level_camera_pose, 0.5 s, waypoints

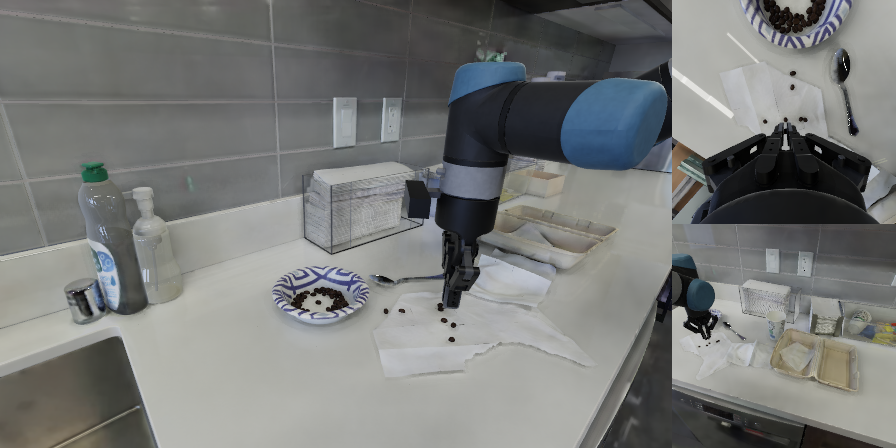R 172 269 415, 0 100 1, 13 -1 99, 6. Camera 322, 0 36 93, 100 -1 0
R543567354500600501513499599006

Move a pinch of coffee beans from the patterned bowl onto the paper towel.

R547570351500600500513500599000
